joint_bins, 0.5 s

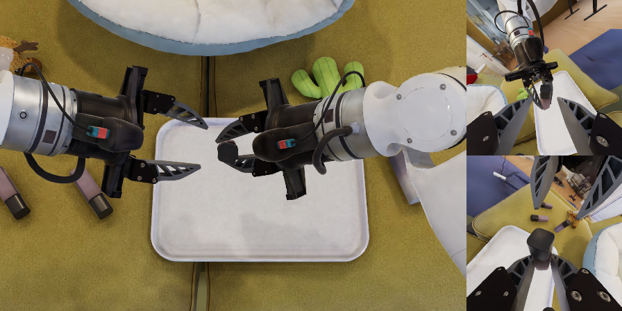R joints -61 -53 63 -76 -6 -19 71, 501 -100 122, 19 75 -64, 85 20 48, 24. L joints 49 -61 -48 -78 -3 -11 -68, 477 -51 189, 3 -84 -54, -83 27 -48, 43. Camera 117 -82 895, 44 -2 -90, -5 -100 0

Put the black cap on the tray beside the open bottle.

128 129 127 128 128 128 127 31 128 119 133 135 134 124 135 129
